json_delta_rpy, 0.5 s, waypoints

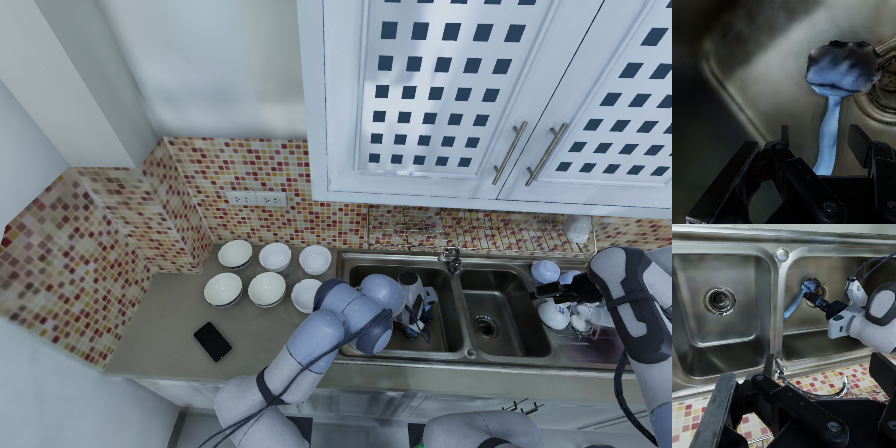R 339 -500 567, 24 33 -91, -8 94 32, 88. L 476 -265 93, -2 -30 -95, 56 79 -26, 58. Camera -105 68 1345, 67 3 -74, 5 -100 0

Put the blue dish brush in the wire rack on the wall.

{"right": {"position": {"x": -0.5, "y": 0.0, "z": 0.0}, "rotation": {"roll": 0.2, "pitch": 0.1, "yaw": -0.1}}, "left": {"position": {"x": 49.2, "y": -21.9, "z": -41.1}, "rotation": {"roll": 2.4, "pitch": -10.5, "yaw": 3.2}}}
